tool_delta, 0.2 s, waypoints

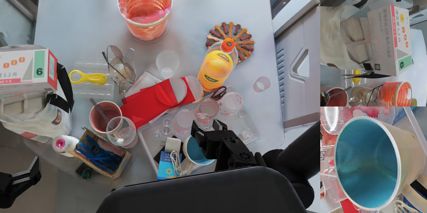R 127 774 132, -22 74 63, -97 -22 -9, 55. L -326 641 46, 9 60 80, 99 0 -11, 107. Camera 898, 0 97 23, 100 0 0

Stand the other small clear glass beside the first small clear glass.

R500500511500500500501
